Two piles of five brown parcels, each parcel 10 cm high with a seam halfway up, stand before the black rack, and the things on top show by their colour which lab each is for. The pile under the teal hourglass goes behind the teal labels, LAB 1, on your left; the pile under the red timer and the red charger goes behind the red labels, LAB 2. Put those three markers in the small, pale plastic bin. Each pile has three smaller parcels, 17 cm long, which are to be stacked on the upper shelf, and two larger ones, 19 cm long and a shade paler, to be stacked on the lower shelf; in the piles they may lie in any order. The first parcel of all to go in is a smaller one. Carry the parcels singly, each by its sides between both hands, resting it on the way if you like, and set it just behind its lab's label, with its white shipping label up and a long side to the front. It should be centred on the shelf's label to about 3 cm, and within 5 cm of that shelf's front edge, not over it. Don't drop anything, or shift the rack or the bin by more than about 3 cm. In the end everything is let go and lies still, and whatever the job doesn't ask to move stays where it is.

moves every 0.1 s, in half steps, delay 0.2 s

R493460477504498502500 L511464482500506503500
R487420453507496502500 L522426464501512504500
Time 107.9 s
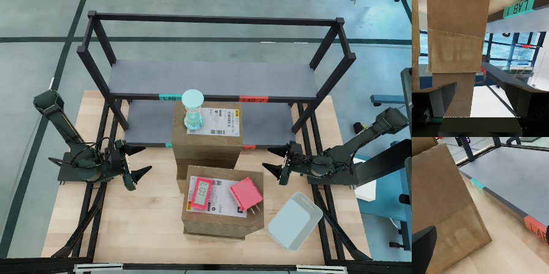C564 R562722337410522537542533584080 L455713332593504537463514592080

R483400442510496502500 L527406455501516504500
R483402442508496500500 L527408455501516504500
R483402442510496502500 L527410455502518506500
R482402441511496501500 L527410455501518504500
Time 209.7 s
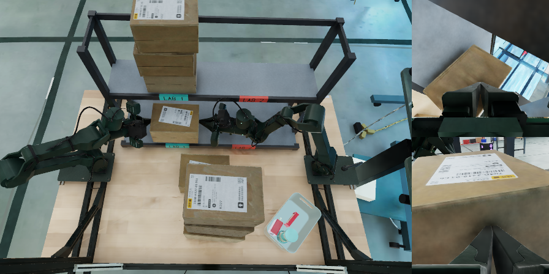C564 R498731381404510525525506597000 L449730381568549555504423563000

R497514497 L504516499
R497512497 L503514497
R503508500 L497506500
R507506502499502499500 L492502500501500501500
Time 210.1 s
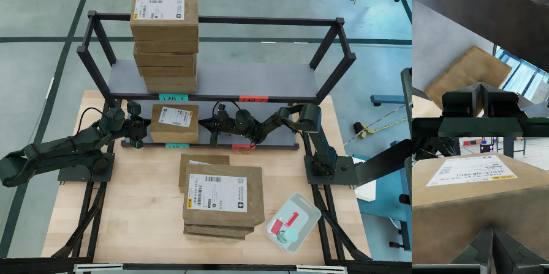C564 R498733381403509525525506597000 L449733382568548555503423563000

R517498501 L485490495
R523486496 L478476490
R540464475501502501500 L488460471504502502500
R552450453502504506500 L501450451508504503500
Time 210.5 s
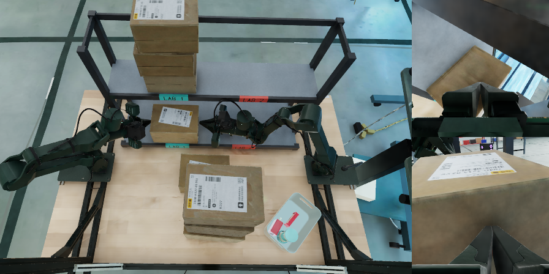C564 R500732380404510525526506596000 L446731381568548555504423563000

R559444442502506506500 L507444445514504504500
R558444445502506506500 L506444447514502504500
R560444447502506506500 L506442447514502504500
R560444444501504507500 L506442447513502502500
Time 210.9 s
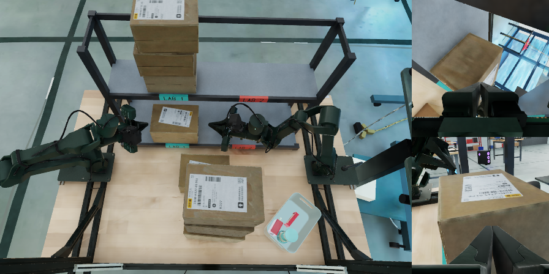C564 R511721370404506528528505596000 L447721370569546556508418556000

R555446448500504506500 L506444449513502502500
R552448451501504504500 L506444452513502502500
R531470472 L503468473508500500500
R510492491 L502490490
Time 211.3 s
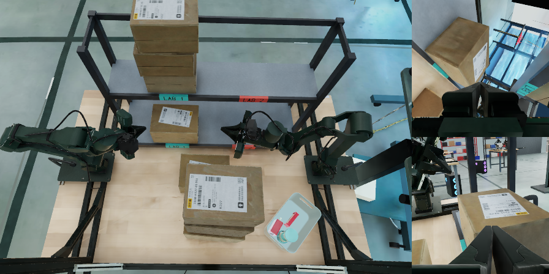C564 R522709360405501531531506595000 L449709360570541559510413549000

hold
hold
hold
hold
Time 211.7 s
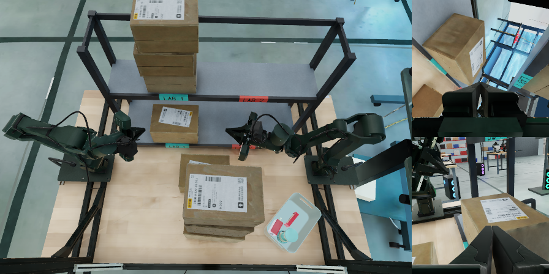C564 R523708359405501531531505595000 L449707359570540560509413548000

hold
R501516483499498496500
R506548441495492488500
R519590392494484478500
R540614368496478471500
R560612369499476469500
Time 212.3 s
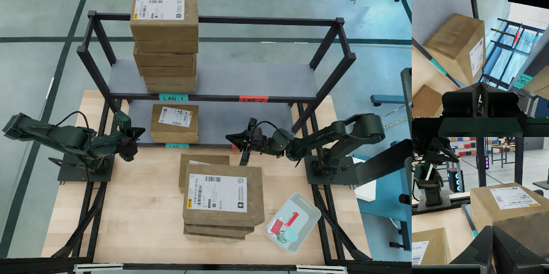C564 R525717347404509525526505596000 L449707359570540560509413548000

R564592395501480475500
R546558437504488483500
R520522477502496493500
R503504497
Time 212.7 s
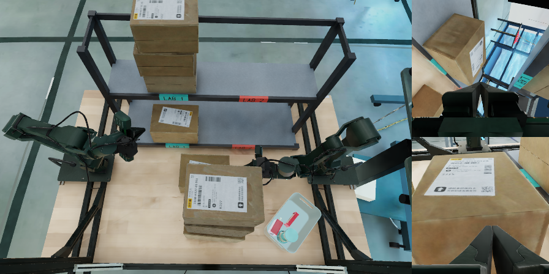C564 R536735326404525512513500599000 L449707359570540560509413548000

hold
hold
hold
hold
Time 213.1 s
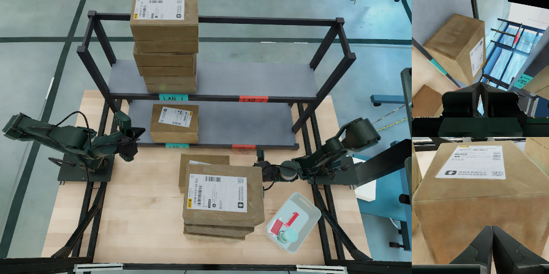C564 R537735325404526512512500599000 L449707359570540560509413548000

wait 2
L506500498500502500500
L522508486501506504500
L541518471505512509500
L559532455508520512500
L567544443511524512500
L569554433512526513500
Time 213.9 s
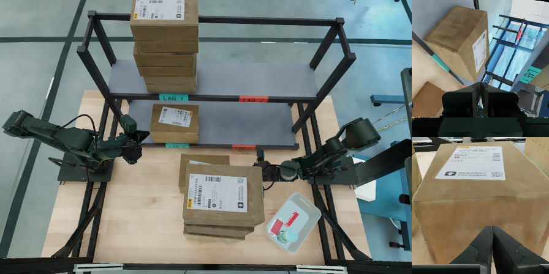C564 R537735325404526512512500599000 L456710354572541556517412544000

L565564426513528515500
L554570425513528515500
L541574429513526515500
L529570434513524512500
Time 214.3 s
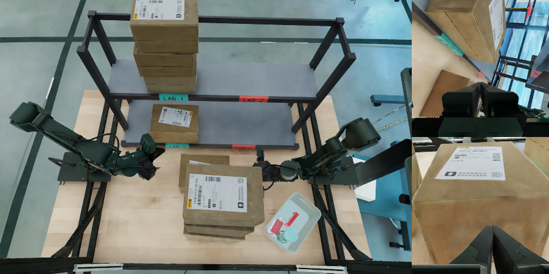C564 R537735325404526512512500599000 L469724340577545546534411530000

L520562444512522511500
L511548458509518508500
L504530478505510506500
L502514490
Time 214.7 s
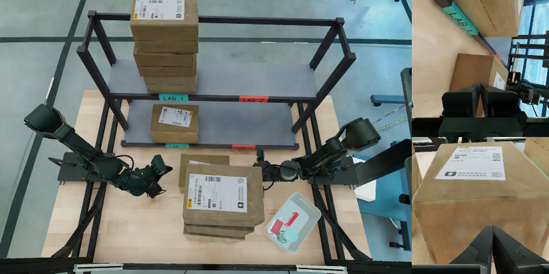C564 R537735325404526512512500599000 L474736329579548538545412517000

L500504497
hold
hold
hold
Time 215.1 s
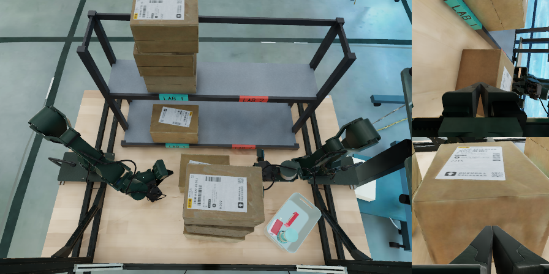C564 R537735325404526512512500599000 L474738327579549537546413515000

hold
R490508501 L507502499500500497500
R482516500 L514504501
R477518502 L518506502
R476518500 L520508501499502499500
R479516500 L518508500
R480512499 L514506501
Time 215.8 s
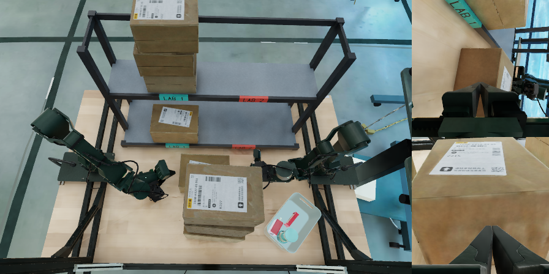C564 R533739326404526513513500599000 L477739327580547537545412516000

R479506500 L513504502
R479500500501500501500 L516502499
R480498502 L520500498499502499500
R489484499 L513486496
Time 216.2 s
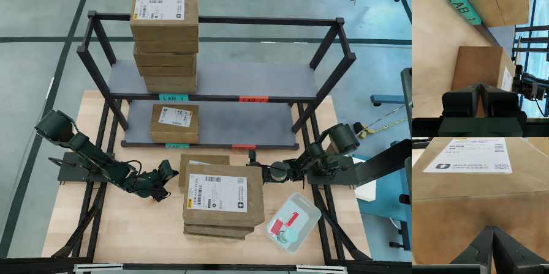C564 R529740326404526512513500599000 L480740328580547536544412516000

R494472500 L506472500
R481442517500504508500 L488442516499494487500
R467416535499510514500 L473418530498492477500
R458402543499512517500 L465406539499490472500
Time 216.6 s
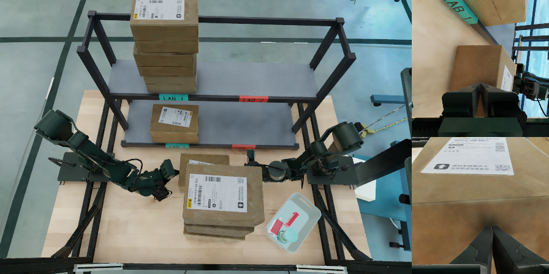C564 R528736327404526514514499599000 L480735329581546536543411515000

R459402542501512516500 L464406540497490473500
R458402543501512516500 L464408540497492473500
R459402542501512516500 L464408540499494472500
R461406540501510516500 L467416538499494474500
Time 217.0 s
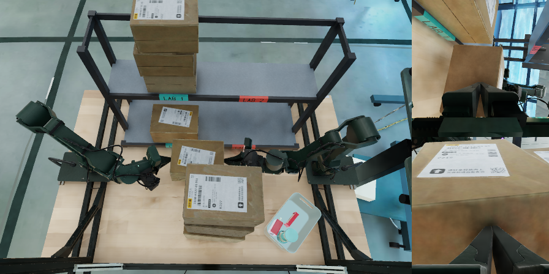C564 R520719336404517522523501597000 L472717338585531543525405519000

R463410536501510516500 L470420532498494477500
R478444520499506511500 L485454516499498487500
R490474504500500506500 L497482503500502494500
R496494496 L503498497
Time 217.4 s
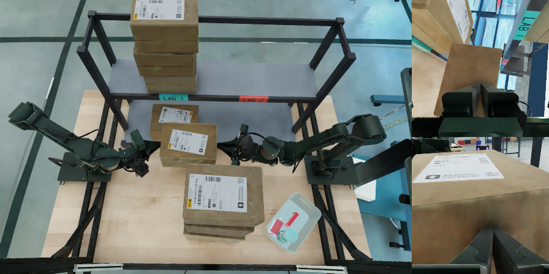C564 R513704344405509530531503595000 L465702345586516548508402520000

R497494497 L502500496
R496494496 L503498495
R496492496 L503498495
R496494496 L503498497
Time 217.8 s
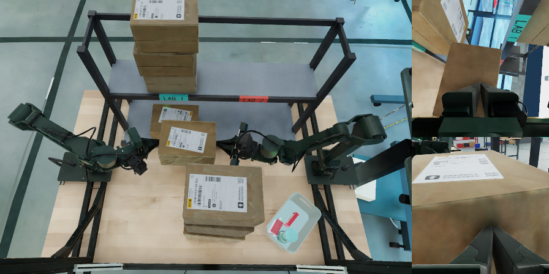C564 R513704344405509530530503595000 L466702345587516547508402519000

R496492496 L503498497
R493490507500502506500 L498498507499500499500
R489490518500506508500 L493496517499498496500
R486488523501508510500 L490498522499496496500
R486488526501508510500 L490496522499496496500
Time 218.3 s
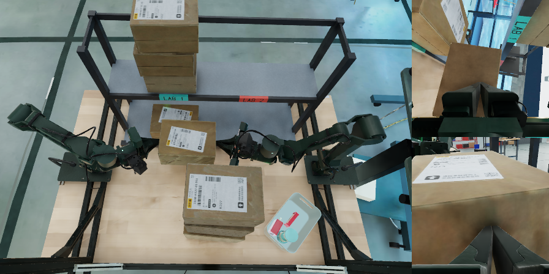C564 R513704346406507532532504595000 L465702347586516549507402519000

R486490523501508510500 L492496524499496496500
R486490526501508510500 L492496524500496494500
R489492515500504506500 L495498512
R491494514500504506500 L496498514500498497500
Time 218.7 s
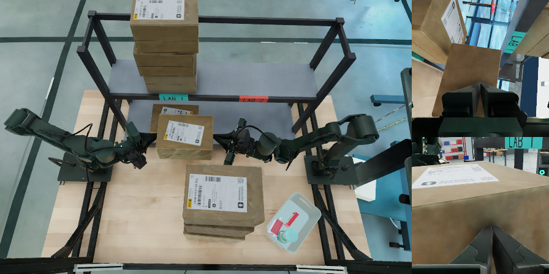C564 R510703351408501539539505592000 L463702352584514553504402520000

R489498518501504507500 L493500519499498499500
R487500525500506508500 L493504525499496499500
R487500525500506508500 L493504522500496497500
R486500523501506507500 L492506524500496497500
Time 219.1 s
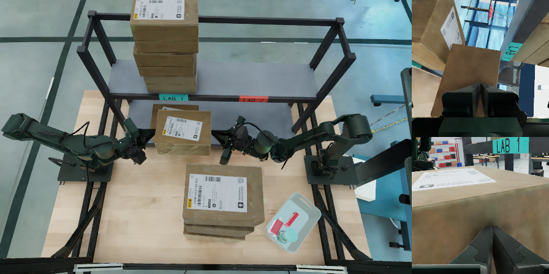C564 R509703355409498542542507590000 L461702357582512556501402520000

R486498523501506507500 L492504524500496497500
R486498523501506507500 L493504525500496497500
R491498516500504506500 L496502517
R489498515500502506500 L495500515499498499500
